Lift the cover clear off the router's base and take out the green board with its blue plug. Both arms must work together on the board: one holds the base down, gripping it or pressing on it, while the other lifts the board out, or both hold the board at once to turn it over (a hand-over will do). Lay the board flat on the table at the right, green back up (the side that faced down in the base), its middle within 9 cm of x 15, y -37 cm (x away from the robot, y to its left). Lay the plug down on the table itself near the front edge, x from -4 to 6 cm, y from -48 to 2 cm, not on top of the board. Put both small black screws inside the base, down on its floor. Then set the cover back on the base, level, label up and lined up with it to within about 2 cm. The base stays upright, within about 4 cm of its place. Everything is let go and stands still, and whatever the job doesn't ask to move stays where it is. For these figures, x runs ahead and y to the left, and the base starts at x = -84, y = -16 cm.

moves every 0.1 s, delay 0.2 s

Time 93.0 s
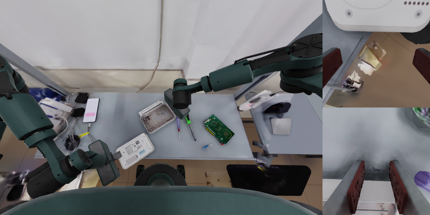C566 R521655309503600501558499418023e578541295 L444645242489599494555501417070e401551294 E500566

R500500500500500500491
R500500499500500500493
R500501500500500500493
R500501500500500500493
R500483500
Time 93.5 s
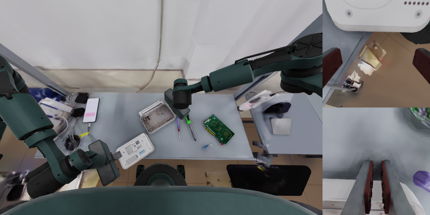C566 R521655309503600501557499418007e578539295 L444645242489599494555501417070e401551294 E500566

R500464500
R491470497503493498493
R483483493505485496493
R480486491506483496493
R480486492506484496493
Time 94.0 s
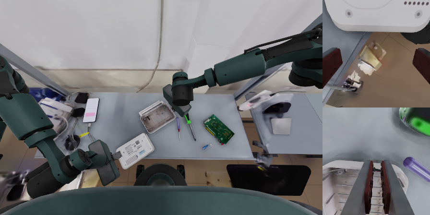C566 R517642307506600506568501427007e576533293 L444645242489599494555501417070e401551294 E500566

R488493495503491498493
R497499498
hold
hold
hold
